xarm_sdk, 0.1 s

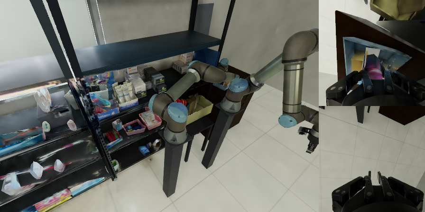R -523 -416 -46, -15 -26 -95, 21 -95 22, 24. L 378 -661 -48, 20 -49 -85, 92 38 0, 46. Camera -482 711 785, 65 -42 -64, -54 -84 1
right.set_servo_cartesian([-523.3, -416.2, -45.7, 166.8, 11.4, 9.9])
right.set_gripper_position(237)
left.set_servo_cartesian([378.3, -661.0, -48.1, 180.0, 31.7, 112.4])
left.set_gripper_position(450)

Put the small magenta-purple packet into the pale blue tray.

right.set_servo_cartesian([-523.3, -416.1, -45.7, 166.7, 11.5, 9.9])
right.set_gripper_position(232)
left.set_servo_cartesian([379.2, -661.6, -56.9, 180.1, 31.9, 112.5])
left.set_gripper_position(57)
